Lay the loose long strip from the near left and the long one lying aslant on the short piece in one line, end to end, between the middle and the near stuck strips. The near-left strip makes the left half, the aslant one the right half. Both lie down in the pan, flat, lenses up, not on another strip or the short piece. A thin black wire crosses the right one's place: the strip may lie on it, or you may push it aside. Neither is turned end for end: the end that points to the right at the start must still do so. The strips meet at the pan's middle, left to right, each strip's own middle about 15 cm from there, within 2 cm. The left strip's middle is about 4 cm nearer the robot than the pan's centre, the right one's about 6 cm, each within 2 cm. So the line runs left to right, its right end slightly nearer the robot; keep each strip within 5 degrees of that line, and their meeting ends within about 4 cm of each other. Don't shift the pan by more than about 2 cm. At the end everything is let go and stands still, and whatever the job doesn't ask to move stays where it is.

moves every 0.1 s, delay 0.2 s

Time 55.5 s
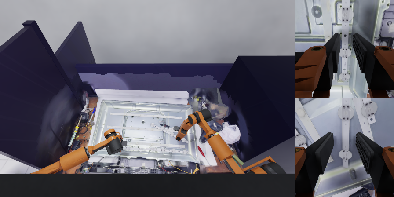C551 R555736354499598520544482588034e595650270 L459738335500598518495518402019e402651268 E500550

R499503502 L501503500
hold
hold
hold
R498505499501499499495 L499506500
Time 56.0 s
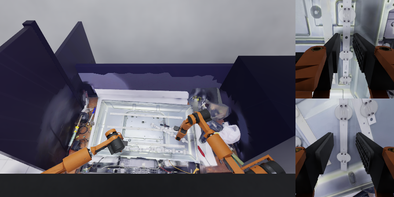C551 R556738355499598520544482588034e594650271 L460740336500598518495518402019e405652267 E500550

R496509499503499498495 L497511500
R496511500503500497495 L497513502
R497513501503500497495 L498514504500501500500
R497510503503500499500 L499511504e508501498
R499508503 L500508505e509501498
R500506503 L501506503
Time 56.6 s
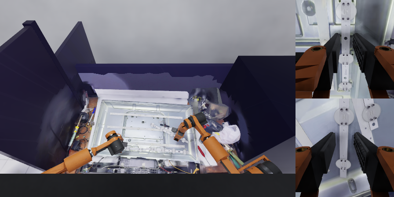C551 R554742357502597526543476587026e592650270 L458746337499598518493518402019e406652267 E500550

R500505502 L500505502
R500504501 L501503502
R500502501 L500502501
R500501501500500499495 L500502500500500500495
R500501500500500500495 L500501500500500500495
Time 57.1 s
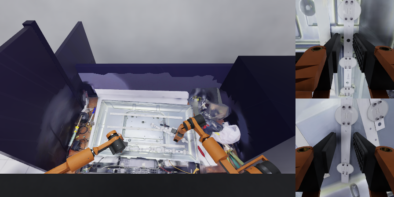C551 R554745357503597526543476587026e591650270 L459749338500598518494518402019e408652267 E500550

R499500500500500500495 L500500501500500500495
R500500500500500500495 L500500500500500500495
R500501500500500500495 L500501500500500500495
R500501500500500500495 L500501500500500500495
R499500500500500500495 L500500500500500500495
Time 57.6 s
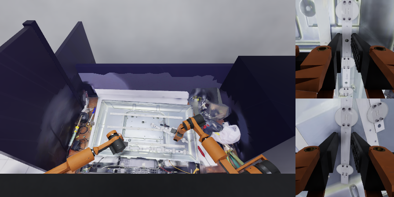C551 R554745357503597526543475587018e591650270 L459749338500598518494518402012e408652267 E500550

R500500500500500500495 L500500500500500500495
R500500500500500500495 L500501500500500500495
R500500500500500500495 L500501500500500500495
R500500500500500500495 L500500501500500500495
R500501500500500500509 L500500500500500500509
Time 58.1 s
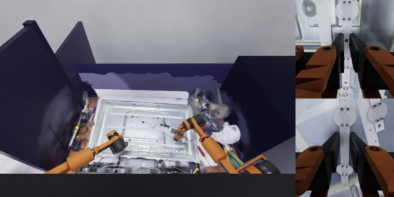C551 R554745357503597526543475587014e591650270 L459748338500598518494518402008e408652267 E500550

hold
hold
hold
R500498499 L499497501
R500496498 L499494501
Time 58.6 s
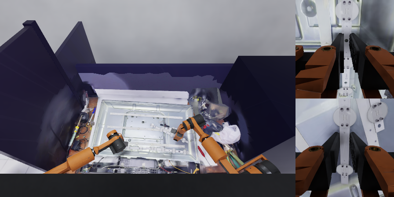C551 R554745357503597526543475587014e591650270 L459748338500598518494518402008e408652267 E500550

R500494496 L498489503
R499492495 L497485505
R498490494498495499500 L496485510
R498489493497491499500 L495485515
R495491492496487499500 L496488520
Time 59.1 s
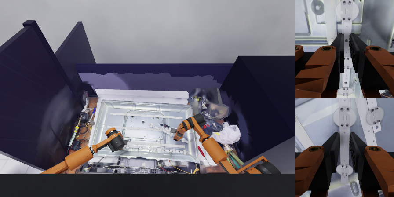C551 R552742355502597525541476588014e592650270 L458743340500598518494518402008e407651268 E500550

R493493491494483498500 L496491523
R493502496494484498500 L496495524
R494510502495485498500 L497498524
R497512504496490499500 L498504521
R498511505498495500500 L498508519
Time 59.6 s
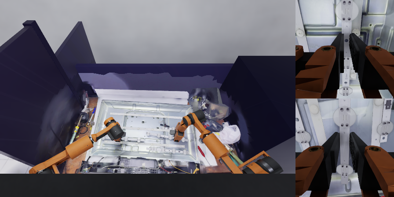C551 R551741351500599515511485598014e593648274 L455739352499598518494517402008e408647277 E500550

R499509505 L499510513
R499507504 L500510509
R499505503 L501508505
R500504502 L500505503
R500502501 L500503501
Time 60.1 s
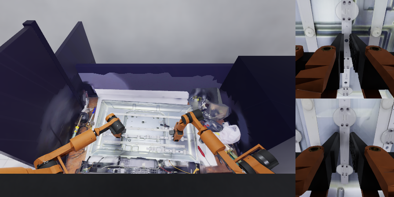C551 R550745353500599513506487599014e591646278 L455743358499598518494517402008e411644282 E500550

hold
hold
hold
hold
R500500500500500500516 L500500500499500500522
R500500500500500500516 L500500500499500500522
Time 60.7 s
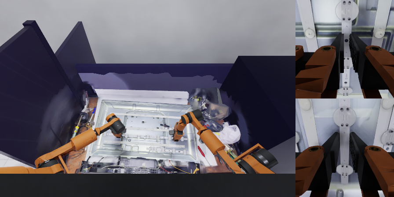C551 R550746354500599513506487599014e590646279 L455744359500598518494518402008e412644283 E500550

R500501500500500500512 L500500500500500500515
hold
hold
hold
hold
